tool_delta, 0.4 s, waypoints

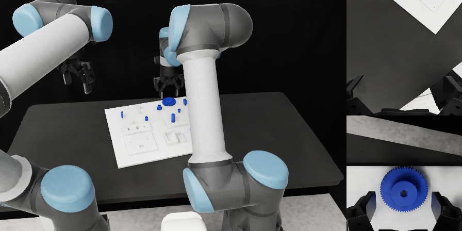R -18 770 1263, 0 100 0, 96 0 29, 60. L -294 506 875, 0 100 0, 81 0 -59, 85. Camera 824, 0 58 82, 100 0 0

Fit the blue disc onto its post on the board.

R500500517500500500482 L500500500
